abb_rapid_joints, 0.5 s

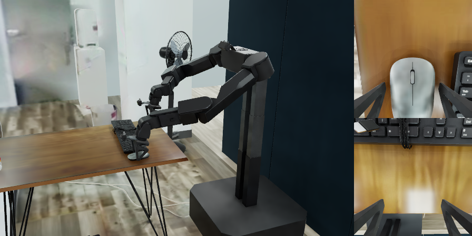R joints -56 38 77 -99 -70 -58 68, 467 -203 80, 23 0 -97, 0 -100 0, 84. L joints 60 -8 -68 37 65 26 -58, 640 131 16, 28 0 -96, -2 -100 0, 79. Camera 989 1687 795, -32 -88 -34, -94 34 0
T_ROB_R: MoveAbsJ [-56.0,38.2,76.9,-98.8,-70.3,-58.4,68.2], vmax, fine, tool0;
T_ROB_R: g_MoveTo 83.7;
T_ROB_L: MoveAbsJ [60.2,-7.6,-68.3,36.9,65.3,25.7,-58.4], vmax, fine, tool0;
T_ROB_L: g_MoveTo 78.6;

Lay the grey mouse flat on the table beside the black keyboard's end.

T_ROB_R: g_MoveTo 84.2;
T_ROB_L: MoveAbsJ [61.7,-15.9,-68.5,58.1,63.4,37.1,-68.8], vmax, fine, tool0;
T_ROB_L: g_MoveTo 80.0;
